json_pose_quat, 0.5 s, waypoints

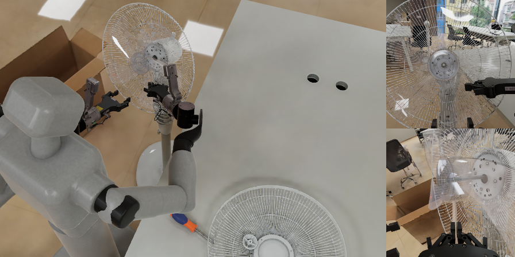R 543 133 147, 32 91 -28, 88 -39 -27, 2. L 428 185 149, 96 -1 -27, 0 -100 4, 55. Camera -286 -682 1505, 46 34 -82, 59 -80 0
{"right": {"position": [0.543, 0.133, 0.147], "rotation": [0.414, -0.712, -0.363, -0.435], "gripper": 0.002}, "left": {"position": [0.428, 0.185, 0.149], "rotation": [0.014, 0.798, 0.014, 0.602], "gripper": 0.055}}

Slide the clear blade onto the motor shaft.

{"right": {"position": [0.550, 0.133, 0.144], "rotation": [0.414, -0.713, -0.363, -0.435], "gripper": 0.000}, "left": {"rotation": [0.014, 0.798, 0.013, 0.602], "gripper": 0.054}}
